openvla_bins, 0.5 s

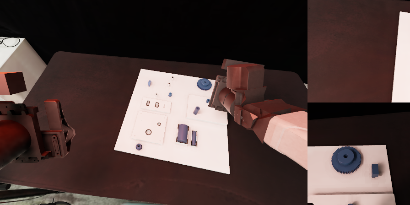R 223 -5 530, 15 -31 94, 98 19 -10, 30. L -216 70 325, -2 -28 96, 100 -1 2, 73. Camera 528, 1 -53 -85

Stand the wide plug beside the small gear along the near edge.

129 128 132 128 128 128 105 128 128 128 128 128 128 252
